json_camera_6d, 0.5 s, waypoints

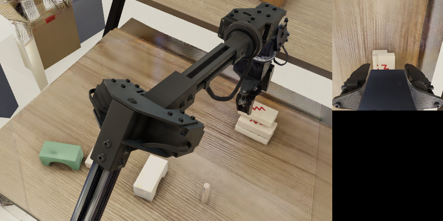R 143 -26 685, 3 61 79, 53 -68 51, 50. Camera 591, 0 -63 -78
{"arm": {"position": [0.143, -0.026, 0.685], "rotation": [-0.846, -0.408, 0.345, 0.533, -0.677, 0.508], "gripper": 0.050}}

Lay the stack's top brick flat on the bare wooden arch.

{"arm": {"position": [0.150, -0.017, 0.677], "rotation": [-0.839, -0.422, 0.344, 0.544, -0.658, 0.521], "gripper": 0.051}}
